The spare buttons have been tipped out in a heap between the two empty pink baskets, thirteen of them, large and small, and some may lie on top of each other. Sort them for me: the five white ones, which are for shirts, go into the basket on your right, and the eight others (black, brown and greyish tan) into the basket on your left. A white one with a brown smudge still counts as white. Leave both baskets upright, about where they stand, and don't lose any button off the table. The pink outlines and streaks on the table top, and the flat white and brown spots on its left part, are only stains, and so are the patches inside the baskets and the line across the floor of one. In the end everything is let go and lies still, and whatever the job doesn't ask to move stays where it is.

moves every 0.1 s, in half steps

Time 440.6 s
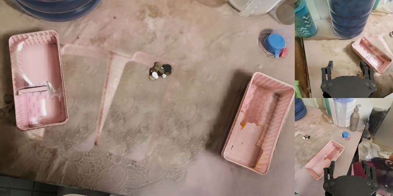C577 R619652265481558579597499523072e590645153 L405652299541559570586501448072e396623175

R496502504500500500461 L516508503501502492460
R493504509500498502461 L535518505503504484460
R489506513500498504474e507480491 L549526510504506478473e511548507
R487506515500498504492e509476489 L557528511506508473492e511554511
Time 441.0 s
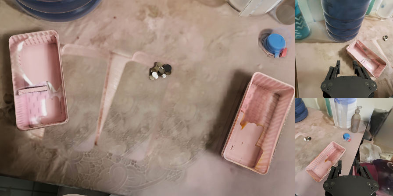C577 R618652267480557580597501524035e591644153 L413656300550552569583492445034e396628176

R485512513498498502500 L570530518507510469500
R481510518500496504500 L576534519505512469500
R478510520501494506500 L586538523503518470500
R478510522501496506500e512492503 L595540526501520470500
